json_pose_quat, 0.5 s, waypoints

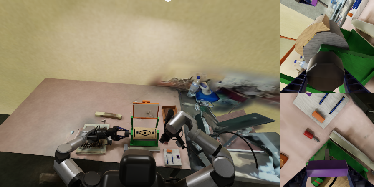R 318 -217 204, 6 0 -100, -66 75 -4, 60. L 405 72 105, 0 -100 1, -45 -1 -89, 54. Camera -91 -22 1077, 70 -1 -71, 2 -100 3
{"right": {"position": [0.318, -0.217, 0.204], "rotation": [0.028, -0.356, 0.934, -0.012], "gripper": 0.060}, "left": {"position": [0.405, 0.072, 0.105], "rotation": [0.162, 0.163, -0.685, 0.691], "gripper": 0.054}}

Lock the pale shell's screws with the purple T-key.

{"right": {"position": [0.297, -0.280, 0.169], "rotation": [0.014, -0.228, 0.974, -0.002], "gripper": 0.044}, "left": {"rotation": [0.162, 0.162, -0.686, 0.691], "gripper": 0.030}}
